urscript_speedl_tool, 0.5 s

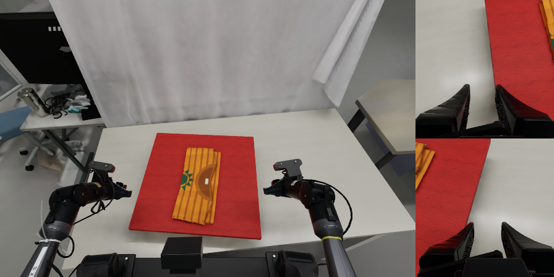R 238 683 337, -9 83 55, 99 0 17, 39. L -338 679 331, 9 85 53, 98 1 -19, 35. Camera 889, -2 78 63, 100 3 0

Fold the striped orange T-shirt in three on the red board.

speedl(in_tool([0.000, 0.000, 0.000, 0.00, 0.00, 0.00]), a=5) # right
rq_move(153) # right
speedl(in_tool([0.000, -0.001, 0.001, -0.01, 0.00, -0.01]), a=5) # left
rq_move(162) # left
